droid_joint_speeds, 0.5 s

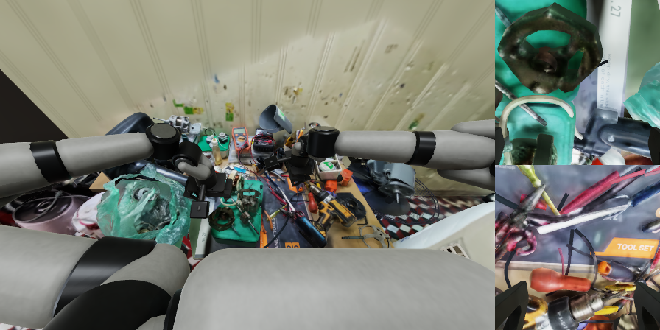R joints -59 48 -73 -121 -11 57 -63, 445 -107 178, 8 0 -100, 99 12 8, 66. L joints 45 118 67 -140 -1 -42 -68, 348 175 187, 2 1 -100, 2 100 1, 89. Torso joints 520. Base. Camera 68 58 631, 70 0 -72, 0 -100 0

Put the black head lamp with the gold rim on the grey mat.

[-0.02, -0.40, 0.05, 0.45, -0.17, -0.19, -0.10, 0.26, 0.00, 0.00, 0.00, 0.00, 0.00, 0.00, 0.00, 0.01, 0.000, 0.000, 0.000, 0.000]
